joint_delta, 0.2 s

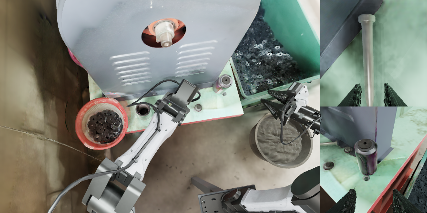R joints -53 108 74 -59 -66 -93, 324 -390 148, 72 56 -41, 61 -79 -1, 39. L joints -42 123 91 -38 -9 9, 377 -84 40, 36 -11 -93, -73 -65 -20, 26. Camera 185 -2 801, 25 -4 -97, -17 -99 0

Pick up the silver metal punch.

R500500500500500500499 L503511506504497493499
